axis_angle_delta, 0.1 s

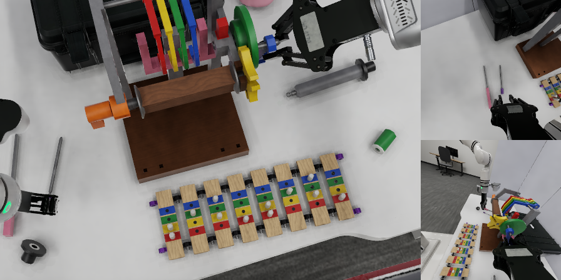R 413 -95 213, 20 76 -62, 95 0 30, 10. L 348 251 59, 17 -7 -98, -36 -93 0, 28. Camera 110 69 822, 32 -9 -94, -27 -96 0

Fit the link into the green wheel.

right position: 0.0 0.4 0.0; rotation: 0.93 0.01 -0.37 0.2; gripper: 0.0
left gripper: 2.9
